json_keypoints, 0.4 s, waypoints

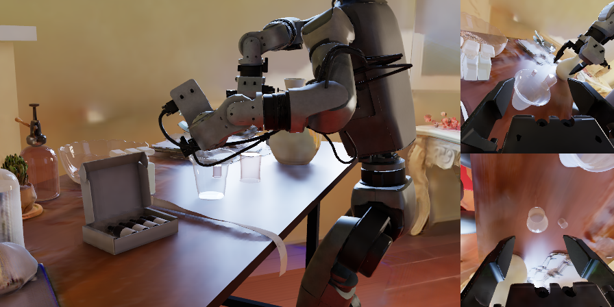R 203 53 128, 0 0 -100, 89 45 0, 71. L 183 248 146, 60 -79 -15, -64 -58 50, 81. Camera -380 1044 308, 53 -82 -21, -84 -54 1
{"right": {"points": [203.0, 52.9, 247.5, 162.6, 32.3, 127.4, 244.3, 73.4, 127.7]}, "left": {"points": [111.6, 342.8, 163.7, 150.9, 218.9, 170.8, 215.4, 277.4, 120.5]}}

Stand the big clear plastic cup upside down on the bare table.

{"right": {"points": [203.0, 52.9, 247.5, 162.2, 32.2, 127.3, 244.7, 73.7, 127.6]}, "left": {"points": [54.6, 321.5, 98.8, 116.6, 209.3, 75.3, 178.0, 290.1, 70.8]}}
